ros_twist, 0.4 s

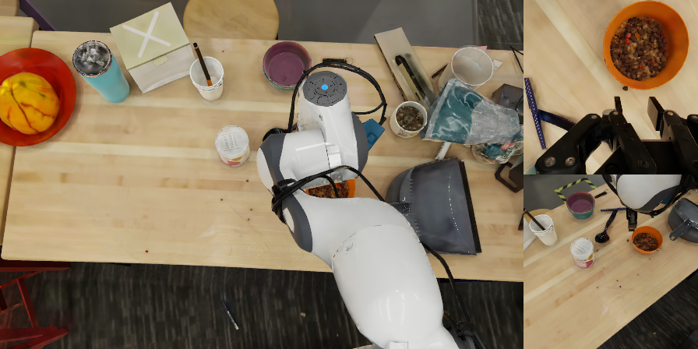R 577 22 104, -6 -7 -100, -76 64 0, 35. Camera 303 148 1130, 22 0 -98, -1 -100 0

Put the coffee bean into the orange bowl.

twist: {linear: {x: 0.013, y: 0.010, z: -0.156}, angular: {x: 0.13, y: -0.15, z: -0.38}}
gripper: {position: 0.026}
